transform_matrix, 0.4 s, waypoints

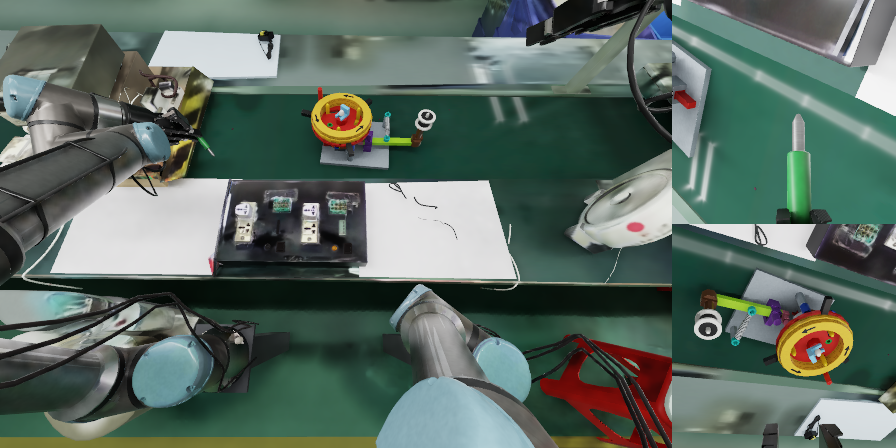R 451 -282 532, 53 40 -75, -40 89 20, 26. L 571 399 194, 41 -52 -75, -23 74 -63, 14. Camera 76 1 753, 38 0 -93, 1 -100 0
right matrix: -0.748 -0.402 0.528 0.451 -0.196 0.894 0.404 -0.282 -0.635 0.199 -0.747 0.532; gripper: 0.026
left matrix: -0.884 -0.230 0.407 0.571 -0.431 0.740 -0.517 0.399 -0.183 -0.632 -0.753 0.194; gripper: 0.014

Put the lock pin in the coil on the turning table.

right matrix: -0.747 -0.402 0.528 0.451 -0.196 0.894 0.404 -0.282 -0.635 0.199 -0.747 0.532
left matrix: -0.827 0.414 0.381 0.557 0.040 0.719 -0.694 0.224 -0.561 -0.559 -0.610 0.267; gripper: 0.000
